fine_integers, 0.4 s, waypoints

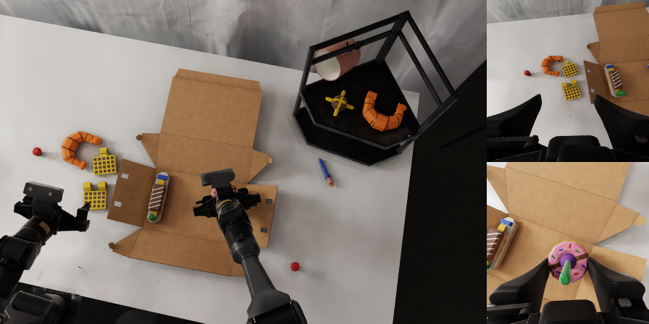R 359 -64 70, 39 21 -90, 42 -91 -2, 66. L 250 289 169, 62 3 -78, -5 -100 -7, 97. Camera 122 -165 1272, 27 6 -96, 21 -98 0
35919,-6423,6983,-28787,-6311,-6618,6565,24973,28881,16906,-29154,1090,-10105,9702

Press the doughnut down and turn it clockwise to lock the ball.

35948,-6225,6893,-28781,-6477,-6700,5526,22206,28161,16147,-30442,960,-8150,9734
